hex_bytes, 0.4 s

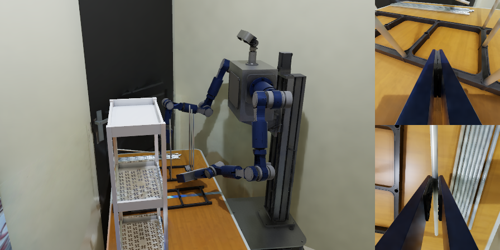R -160 882 1918, -17 98 -9, -29 4 96, 7. L -29 924 1681, -44 47 76, 87 1 49, 0. Camera 953, 0 34 94, 100 0 0

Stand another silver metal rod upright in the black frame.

8E9727604971BE0502FFF7FF8107FE8008007FCFFF
